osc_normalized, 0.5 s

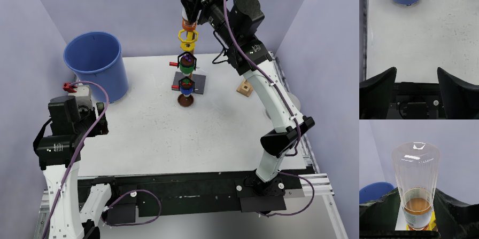R 448 -31 569, 81 53 26, 55 -84 0, 51. L 195 308 297, 76 2 -65, 2 -100 -1, 67. Camera -158 35 957, 47 -2 -88, -5 -100 0

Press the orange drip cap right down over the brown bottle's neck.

[0.001, 0.004, -0.012, -0.011, 0.007, -0.004, 0.77, 0.000, 0.000, 0.004, 0.000, -0.003, 0.000, -0.50]
